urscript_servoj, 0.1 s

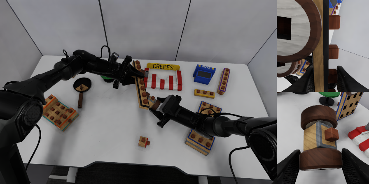R joints 20 111 -41 -42 -45 6, 367 -56 92, 55 72 -42, 83 -53 17, 51. L joints -14 117 -89 -72 63 5, 421 19 200, 9 -89 -44, 26 -40 88, 27. Camera 20 -8 695, 56 4 -83, 7 -100 0
servoj([0.3516, 1.9360, -0.7109, -0.7375, -0.7794, 0.1033]) # right
rq_move(123) # right
servoj([-0.2387, 2.0504, -1.5618, -1.2505, 1.1002, 0.0791]) # left
rq_move(186) # left

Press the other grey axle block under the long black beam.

servoj([0.3677, 1.9456, -0.6702, -0.8382, -0.8970, 0.0469]) # right
rq_move(228) # right
rq_move(255) # left
